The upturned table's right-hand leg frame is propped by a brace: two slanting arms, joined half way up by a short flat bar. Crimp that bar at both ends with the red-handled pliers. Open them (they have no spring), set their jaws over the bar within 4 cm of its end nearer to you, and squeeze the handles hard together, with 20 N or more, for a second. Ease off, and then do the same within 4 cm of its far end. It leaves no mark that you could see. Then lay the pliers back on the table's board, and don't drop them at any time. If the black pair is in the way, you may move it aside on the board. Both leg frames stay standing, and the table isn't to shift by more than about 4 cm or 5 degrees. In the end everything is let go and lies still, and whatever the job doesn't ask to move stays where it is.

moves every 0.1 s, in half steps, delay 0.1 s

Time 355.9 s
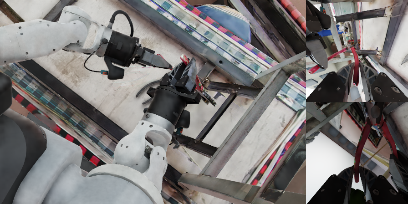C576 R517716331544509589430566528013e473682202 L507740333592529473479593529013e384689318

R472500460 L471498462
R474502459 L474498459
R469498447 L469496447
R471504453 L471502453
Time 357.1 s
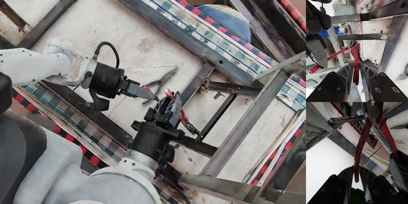C576 R510719312544510589430566528013e470670190 L500744315592529473479594528013e373689309

R506518492497500497490 L518496490
R493520501495498497490 L513480494503500500490
R490518504493498498490 L510476496
R487520504493498498490 L510474496
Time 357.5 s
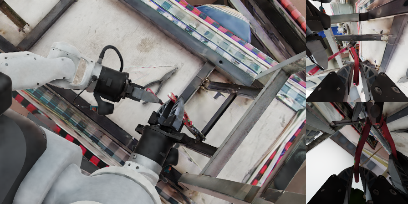C576 R512721311544509589431567527013e471671190 L502745313591531474477593530013e375690309

R486524502492498500490 L512472495500502497490
R486524499492498500490 L512468495
R486524499492498500490 L513468494500502497490
R483528499492498500490 L513466494
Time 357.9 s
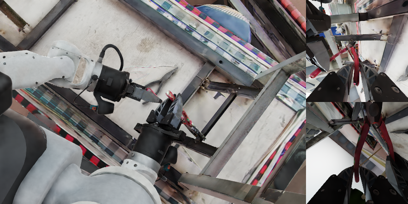C576 R511722312544510589433569525013e471671191 L502744313590534474475591531013e374690309

R483530499490498501490 L515462492500502494490
R480534499489496502490 L516460491500502494490
R480534499489496502490 L516460491499502493490
R480532496490496504490 L516462491498502491490
